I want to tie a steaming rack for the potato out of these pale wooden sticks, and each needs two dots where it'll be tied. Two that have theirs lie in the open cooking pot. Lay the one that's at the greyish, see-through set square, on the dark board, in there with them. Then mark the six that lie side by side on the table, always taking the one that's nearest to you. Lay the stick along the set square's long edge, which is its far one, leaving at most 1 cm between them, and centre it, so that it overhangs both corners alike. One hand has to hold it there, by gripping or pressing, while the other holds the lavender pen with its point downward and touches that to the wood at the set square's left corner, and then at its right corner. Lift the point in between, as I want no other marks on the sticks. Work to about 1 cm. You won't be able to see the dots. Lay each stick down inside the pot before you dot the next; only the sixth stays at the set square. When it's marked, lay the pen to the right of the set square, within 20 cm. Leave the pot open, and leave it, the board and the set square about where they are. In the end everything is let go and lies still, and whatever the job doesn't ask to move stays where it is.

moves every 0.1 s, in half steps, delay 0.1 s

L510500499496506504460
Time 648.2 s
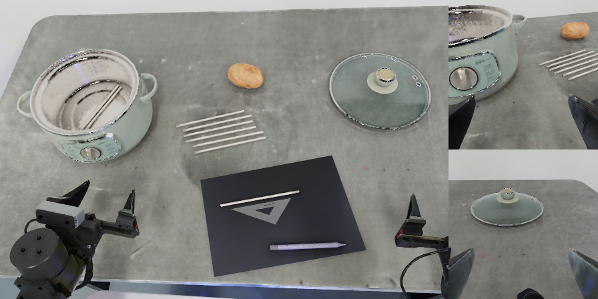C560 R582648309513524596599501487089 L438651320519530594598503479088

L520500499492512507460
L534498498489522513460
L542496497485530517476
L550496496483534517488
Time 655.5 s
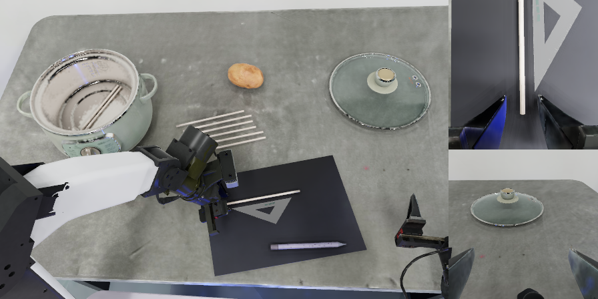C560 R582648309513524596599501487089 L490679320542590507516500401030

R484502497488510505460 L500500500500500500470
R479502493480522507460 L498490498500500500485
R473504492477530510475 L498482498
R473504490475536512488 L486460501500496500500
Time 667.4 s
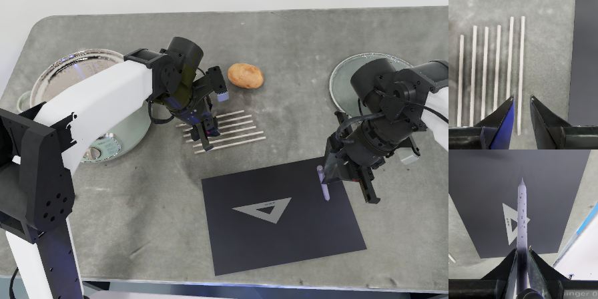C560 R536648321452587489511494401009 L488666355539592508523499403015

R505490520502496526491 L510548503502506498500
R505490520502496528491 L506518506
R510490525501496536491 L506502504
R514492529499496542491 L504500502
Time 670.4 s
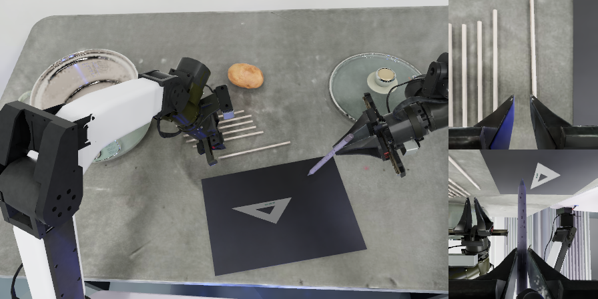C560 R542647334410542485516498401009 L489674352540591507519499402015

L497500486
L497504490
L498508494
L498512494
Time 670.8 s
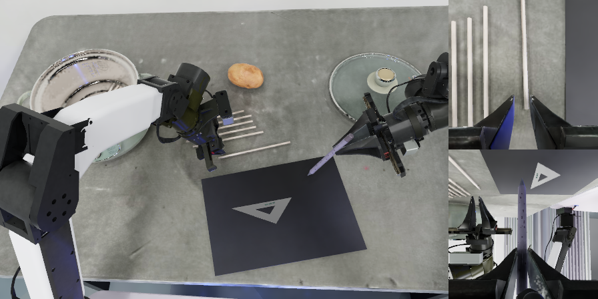C560 R542647334410542485516498401009 L488675350540591507519499402015

L498512494
L498512496
L498506498
L498508498
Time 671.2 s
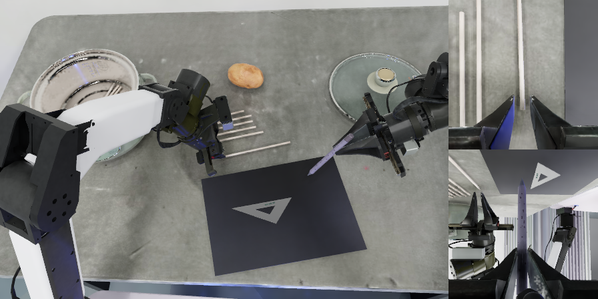C560 R542647334410542485516498401009 L488677349541591508519500402015

L498512498
L498512500
L498510500
L498508500
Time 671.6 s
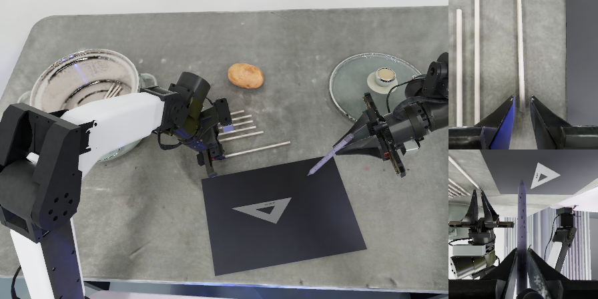C560 R542647334410542485516498401009 L488679349541591508519500402015

L498508498
L498510498
L496508498
L496508498
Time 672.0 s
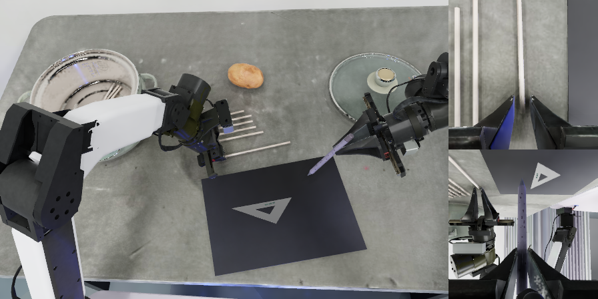C560 R542647334410542485516498401009 L489680349541591508519500402015

L496508498
L496510498
L500500500500500500500
hold
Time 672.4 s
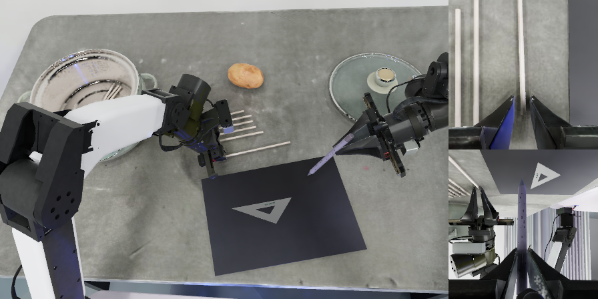C560 R542647334410542485516498401009 L489680349541591508519501402015

hold
hold
L498502500500500500485
L500502500500500500485
hold
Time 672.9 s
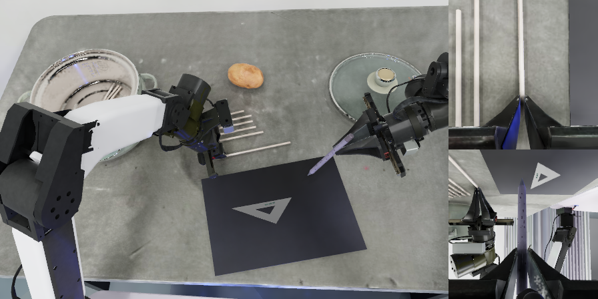C560 R542647334410542485516498401009 L489680350542591508519501402004

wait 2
L498492498
L498482498
L499462486
L500444476
L501454452
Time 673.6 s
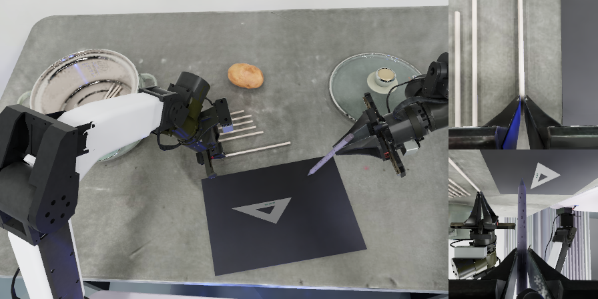C560 R542647334410542485516498401009 L489674347542590508518501402004

L495478432498500500497
L495488426498500498497
L497488460
L501492462504500496497
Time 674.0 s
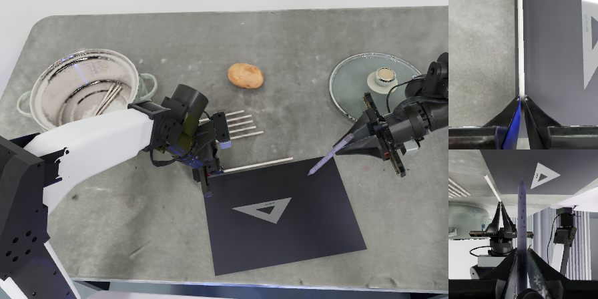C560 R542647334410542485516498401009 L488671334542591506517499401004

L502498444
L503496432502502496497
L511506451
L518518465
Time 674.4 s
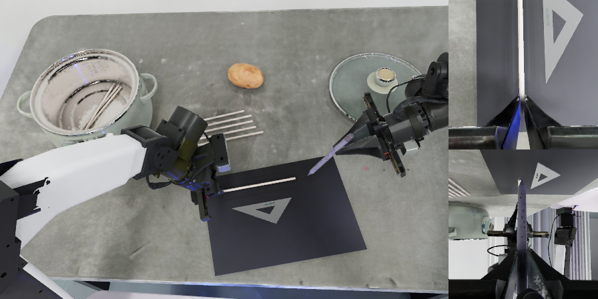C560 R542647334410542485516498401009 L488673322544590505515498401004

L515524483
L506520500
R478502479 L503514508
R461504461 L500510506
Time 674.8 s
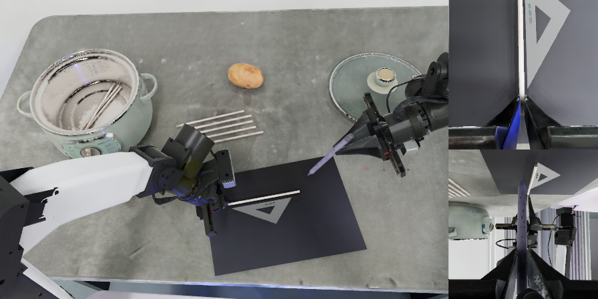C560 R541648332410542485516499401009 L490678319544590505515498401004

R466502470 L500504506
R467508490 L500502504
R464514497 L500500504502498502497
R460514497 L500500504
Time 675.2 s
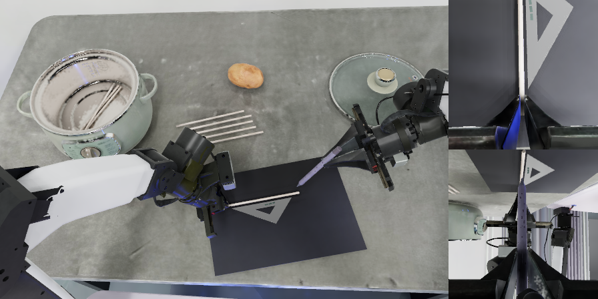C560 R533649328410542484517499401009 L490679319544590506515499401004

R468512498 L500498504
R478508502 L500498504
R480508501 L500500504502498502497
R482508501 L500500504
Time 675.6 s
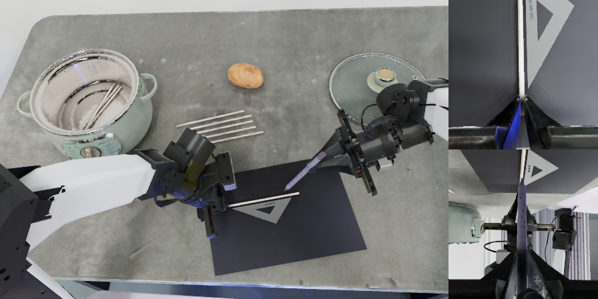C560 R529650327410542485516499401009 L490679319543590506515499401004

R484508499 L500500504500498504497
R486508499
R486506499 L498502500
R488506501
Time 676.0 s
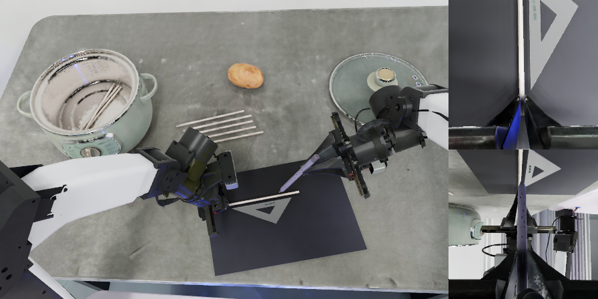C560 R527652327411542485516499401009 L490679320542591507516500401004

R492506503
R496506502
R496504500
R496502500
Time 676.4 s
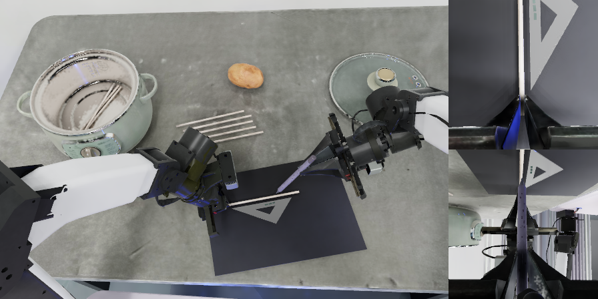C560 R526653327410542485516499401009 L490679320542591507516500401004

hold
hold
hold
R470500496
R441498490
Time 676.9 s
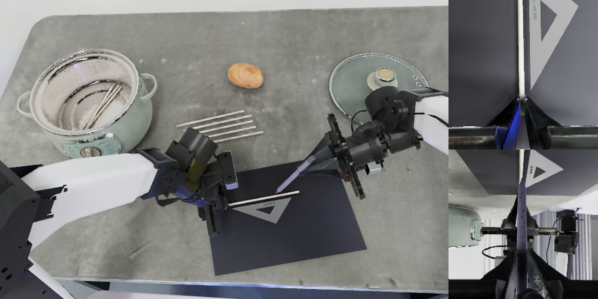C560 R524653326411542485516498401009 L490679320542591507516500401004

R454496495
R458498501
R454502497
R448502496
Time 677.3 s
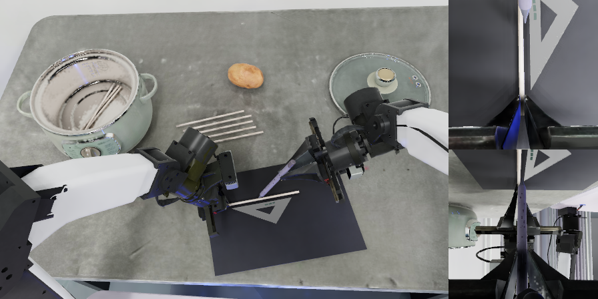C560 R514652324410541484517498401009 L490679320542591507516500401004

R460502501
R474502504
R478504504
R480506501
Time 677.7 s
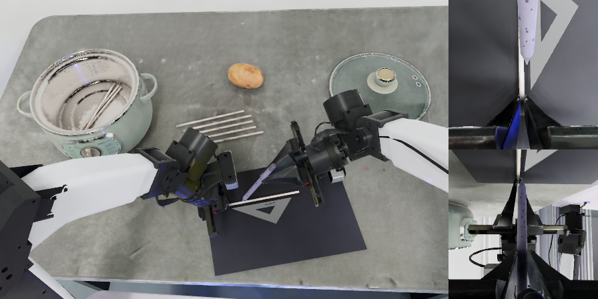C560 R507653323410541484517497401009 L490679320542591507516500401004

R482508501
R486506503
R488506505
R490510503
